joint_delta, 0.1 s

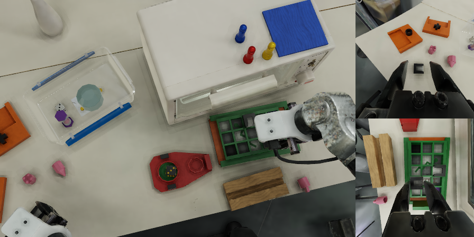R joints -54 -76 46 5 21 16 73, 263 -203 48, -1 39 -92, 100 -1 -1, 25. L joints 11 57 -2 -45 -83 11 80, 219 282 52, 60 52 -61, 65 -76 0, 42. Camera 142 16 819, 25 -5 -97, -21 -98 0

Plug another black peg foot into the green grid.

R506505505503494497492475 L500500500500500500500501
